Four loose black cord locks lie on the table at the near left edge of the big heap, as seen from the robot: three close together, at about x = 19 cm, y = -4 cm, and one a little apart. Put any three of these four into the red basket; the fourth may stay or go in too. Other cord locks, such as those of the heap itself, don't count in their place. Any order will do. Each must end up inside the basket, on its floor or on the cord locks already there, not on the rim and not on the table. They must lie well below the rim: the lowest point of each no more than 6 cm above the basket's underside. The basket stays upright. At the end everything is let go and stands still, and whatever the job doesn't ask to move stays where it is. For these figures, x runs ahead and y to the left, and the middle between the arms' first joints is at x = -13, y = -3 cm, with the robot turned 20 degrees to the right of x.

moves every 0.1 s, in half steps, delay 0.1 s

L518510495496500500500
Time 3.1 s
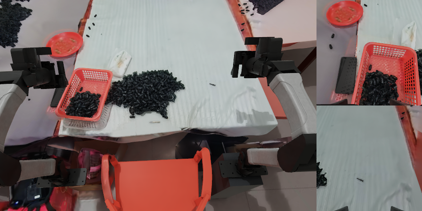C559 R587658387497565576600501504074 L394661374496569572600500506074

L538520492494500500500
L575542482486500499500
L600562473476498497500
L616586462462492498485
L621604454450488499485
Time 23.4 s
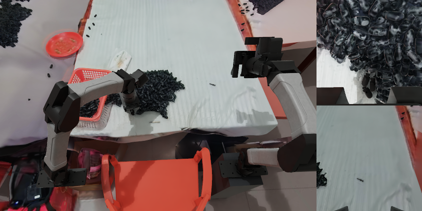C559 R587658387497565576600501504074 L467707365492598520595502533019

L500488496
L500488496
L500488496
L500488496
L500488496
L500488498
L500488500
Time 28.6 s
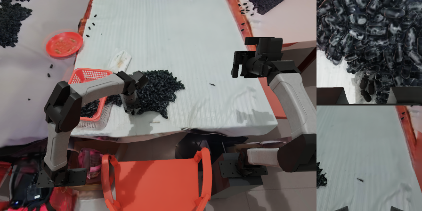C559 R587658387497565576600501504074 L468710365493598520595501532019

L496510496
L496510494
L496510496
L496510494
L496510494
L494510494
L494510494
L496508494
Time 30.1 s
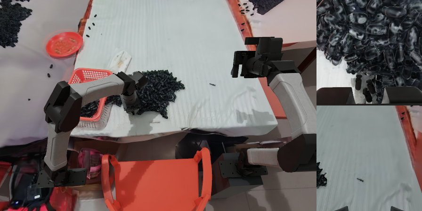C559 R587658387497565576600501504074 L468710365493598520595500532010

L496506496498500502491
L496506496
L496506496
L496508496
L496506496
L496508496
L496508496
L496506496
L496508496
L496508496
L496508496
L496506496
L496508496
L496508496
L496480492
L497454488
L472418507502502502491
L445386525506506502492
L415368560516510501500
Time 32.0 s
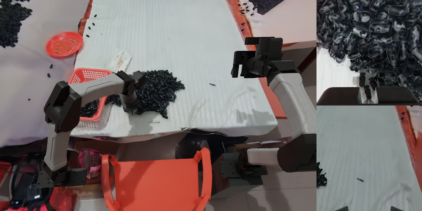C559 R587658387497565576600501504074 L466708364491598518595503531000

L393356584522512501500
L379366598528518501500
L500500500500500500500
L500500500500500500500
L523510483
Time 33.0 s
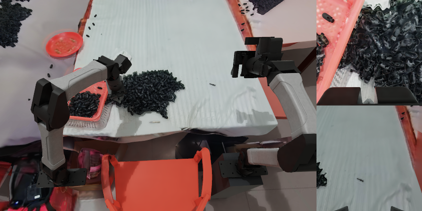C559 R587658387497565576600501504074 L452697375491597522595502530000

L522480491502492496514
L543480474502486496506
L568484456500476496516
L587490439498468496505
L573512450498470496516
L544536470496472498500
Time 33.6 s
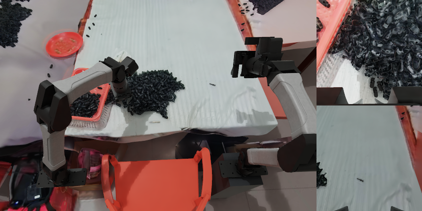C559 R587658387497565576600501504074 L462695369492597522592499539019

L515550489496480502500
L498554498496484504500
L498546498498492504500
L500534502500494502500
L500526504
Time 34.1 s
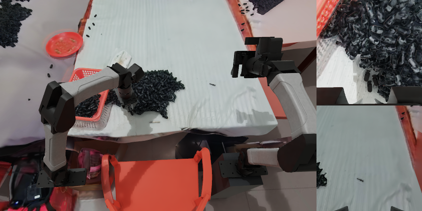C559 R587658387497565576600501504074 L465700366490598519588500547020

L500524502
L498524500
L496522500
L496520500
L496518498
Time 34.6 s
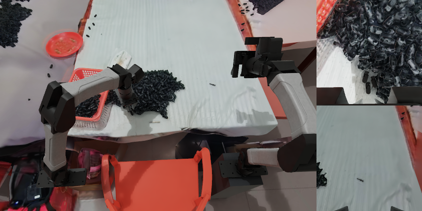C559 R587658387497565576600501504074 L466701366491598520588498547020

L496518498
L494516498
L496510500
L498504500
hold
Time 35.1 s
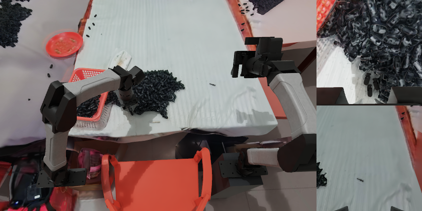C559 R587658387497565576600501504074 L465703366489598519588500548020

hold
hold
hold
L504508496
L506516492
L506524492
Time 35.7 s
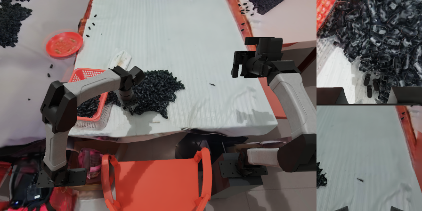C559 R587658387497565576600501504074 L465704366489598519588500548020

L506528494
L508520498
L508512500
L508504500
L508502498
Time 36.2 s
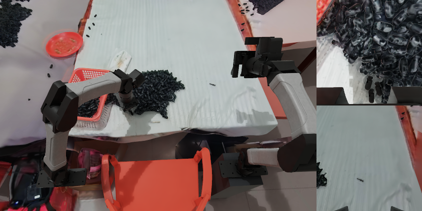C559 R587658387497565576600501504074 L465708366489598519587501549020

L506502498
L506502496
L504502496
L504502496
L504502496
hold
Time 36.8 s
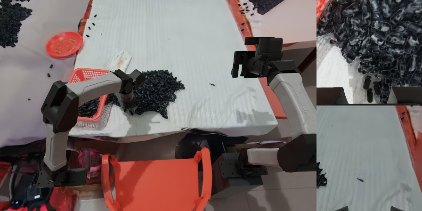C559 R587658387497565576600501504074 L466708366489597520587500549020

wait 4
L500502502
L500504502
L500510500
L500516500
L498520500
L498518500
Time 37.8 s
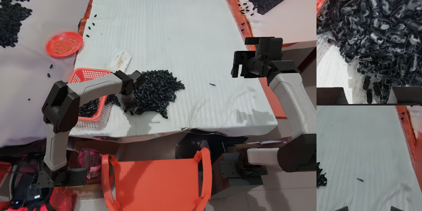C559 R587658387497565576600501504074 L466709365489597519587500548020

L500510502
L502504502
hold
hold
hold
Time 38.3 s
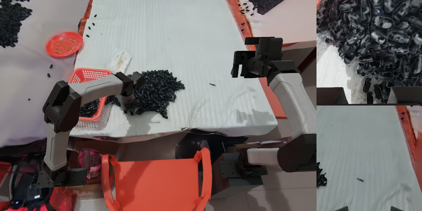C559 R587658387497565576600501504074 L466711365489598519587500548020

hold
L498500500500500500481
L498500500500500500481
L498500500500500500491
L498500500500500500492
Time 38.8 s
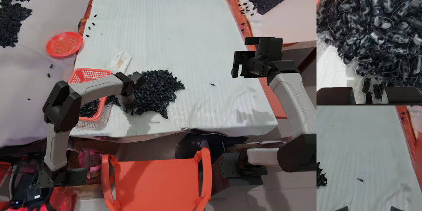C559 R587658387497565576600501504074 L466711365489597519587500548009

L498500500500500500492
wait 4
L500474496
L502446492
L478412509504504500492
L452380530508510500492
L423362564516518501492
L395356589522522501492
L375374600526528503492
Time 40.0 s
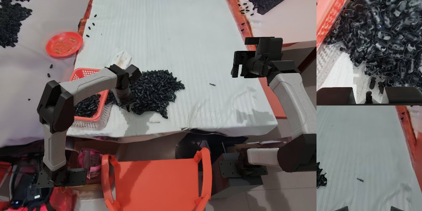C559 R587658387497565576600501504074 L459700369489597521589500545009

L369396595524534507492
L369422591524540509492
L373434599526544509492
L372444605530544506492
L374450609532544504492
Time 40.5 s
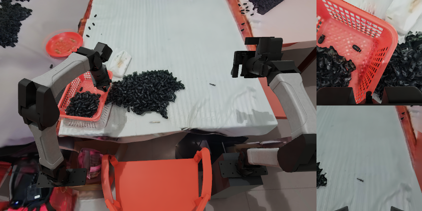C559 R587658387497565576600501504074 L435689386488594531594500534009

L380462612532542502492
L386476610530540502492
L413512594522532501492
L438550581516526501492
L471576557510520501492
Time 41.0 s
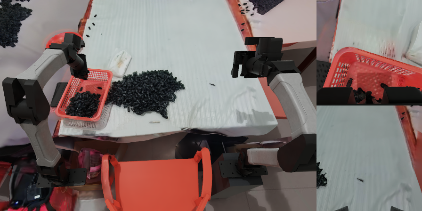C559 R587658387497565576600501504074 L406689405492589545598499519009

L494588534508516498492
L505576520506512498492
L507558522508508498492
L506534530512506499492
L505520528512506499492
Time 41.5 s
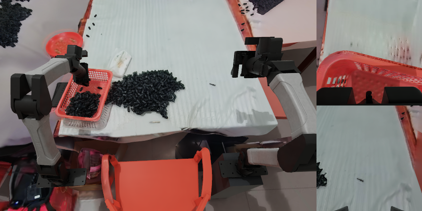C559 R587658387497565576600501504074 L403707407494589545599500513009

L503508524510506499492
L503502518506504498492
L503502514504504498514
L505502510502504498512
L504502508502504498512
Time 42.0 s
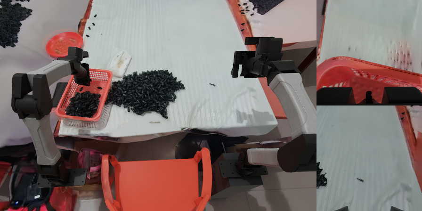C559 R587658387497565576600501504074 L403708409495587548599499513017

L504502506
L504502504
L504500504
hold
hold
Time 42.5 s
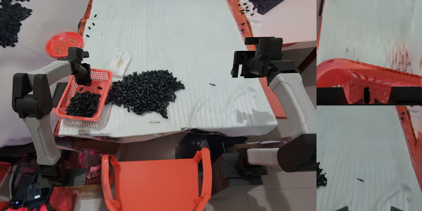C559 R587658387497565576600501504074 L404709410496587549599498511020

hold
L500496502
L500496502
L500496502
L500496502
L498496502
hold
L502472500
L504446500
L510404495
L517366489498500500500
L544354462494502500500
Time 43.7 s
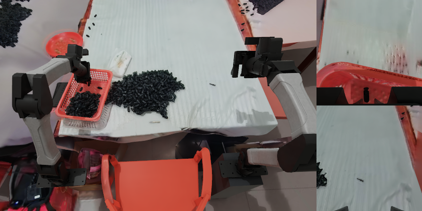C559 R587658387497565576600501504074 L404706411496587548599498511020

L571352436490504499500
L605392401480506499500
L621432380474504501500
L625476370468502500500
L619498368464500502500
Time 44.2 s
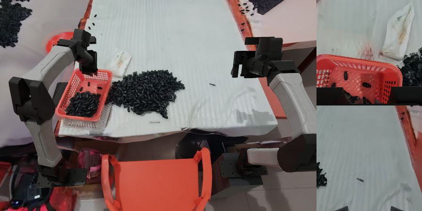C559 R587658387497565576600501504074 L423684403501589545600498503020

L611512376468498502500
L608522384472496503500
L602542393476494503500
L595564399476494503500
L579578412480492503500
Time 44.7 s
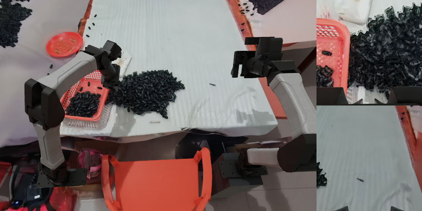C559 R587658387497565576600501504074 L449688382504596529600497496020

L568582429486490503500
L544580456492490504500
L529574478498490502500
L512558495502490500500
L504544502504492500500
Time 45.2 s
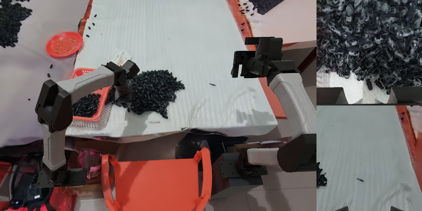C559 R587658387497565576600501504074 L461702369502598520600499496020

L500530506504492500500
L498524506502494500500
L496520502
L492522498500496504500
L492518494498496504500
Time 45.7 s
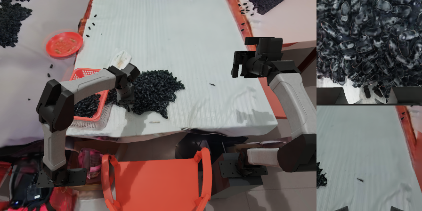C559 R587658387497565576600501504074 L462706370503597522600497497020

L490516493498496504500
L490514493498494504500
L490512493498496504500
L490512493498496504500
L490512493498496504500
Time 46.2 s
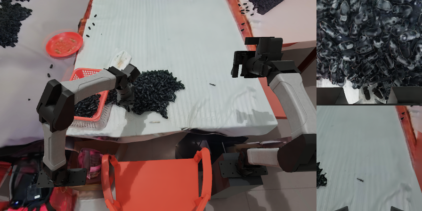C559 R587658387497565576600501504074 L462707371503597522600497497020

L492510494498496504500
L494506496
L496502498
hold
hold
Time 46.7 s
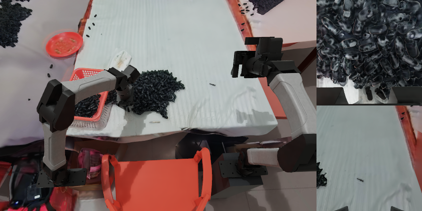C559 R587658387497565576600501504074 L461708370501598522600499499020

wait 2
L500502498
L500506498
L500512498
L502516500
L504518502
L504516504
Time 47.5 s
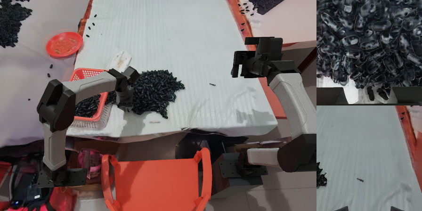C559 R587658387497565576600501504074 L460710369501598521600500499020

L504510506
L504506504
L502506502
L504502502
L502502504
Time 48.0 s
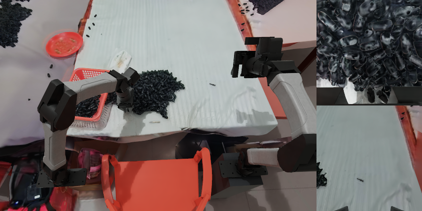C559 R587658387497565576600501504074 L460711369501598521600499500020

L502500504
L502500502
hold
hold
L502500500500500500480
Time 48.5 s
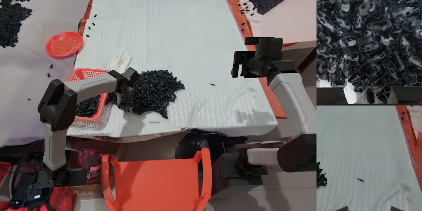C559 R587658387497565576600501504074 L461711369501598522600499500020

L500500500500500500480
L500500500500500500491
L500500500500500500492
L500500500500500500492
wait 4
L500472496
L499444490
L476406509504500500492
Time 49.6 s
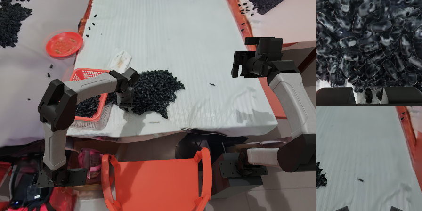C559 R587658387497565576600501504074 L461711369501598521600499500009

L452372530510502501492
L423352560518504497492
L397348585526506497492
L375368598528508497492
L369394595528510501492
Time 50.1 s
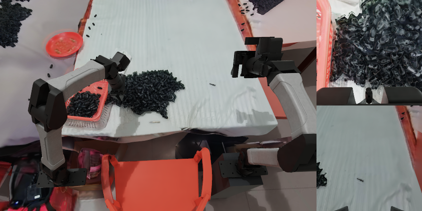C559 R587658387497565576600501504074 L450694379502596528600498501009

L367428593526514501492
L371446593526516501492
L377466600528518499492
L384478608530518498492
L413518596526518497492
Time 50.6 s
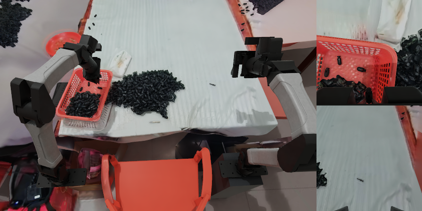C559 R587658387497565576600501504074 L424687395500593538600500502009

L438556581520518497492
L473584553514516497492
L497598528508514498492
L507584516506512496492
L509562521510510497492
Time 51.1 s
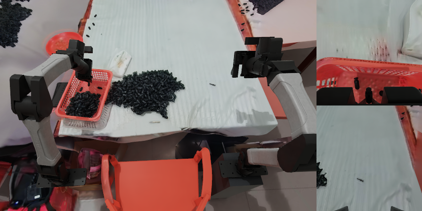C559 R587658387497565576600501504074 L410701407502589545600499497009

L509534524512508497492
L509520524512506497492
L505508520510506499492
L505504514506506498492
L504504506502504498514
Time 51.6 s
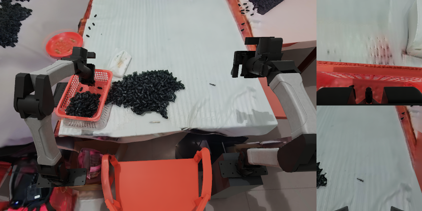C559 R587658387497565576600501504074 L410708409503588548600499496009

L504504502502504498512
L504502500500504498512
L504502500
L504500500
L504500500
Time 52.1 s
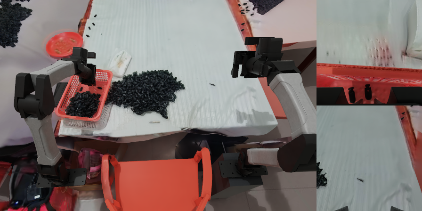C559 R587658387497565576600501504074 L410709409504587548600498495020

hold
hold
hold
hold
L500472500
